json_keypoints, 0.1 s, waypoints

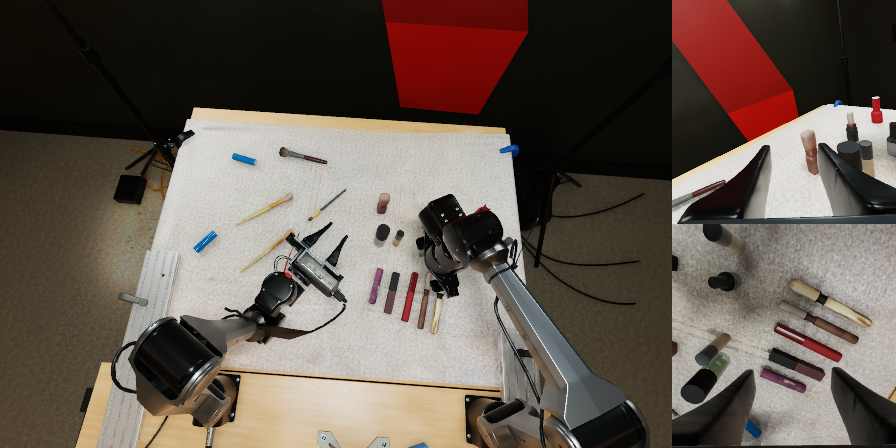R 279 -140 145, -1 1 -100, -95 -32 0, 59. L 341 60 143, 82 -57 5, -56 -81 -19, 36. Camera 80 47 904, 35 2 -94, 8 -100 1
{"right": {"points": [279.6, -141.1, 265.2, 316.3, -127.7, 145.0, 241.5, -153.1, 145.3]}, "left": {"points": [242.7, 129.4, 136.6, 325.0, 37.6, 137.6, 356.4, 83.2, 148.5]}}

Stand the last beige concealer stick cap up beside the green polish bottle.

{"done": true}
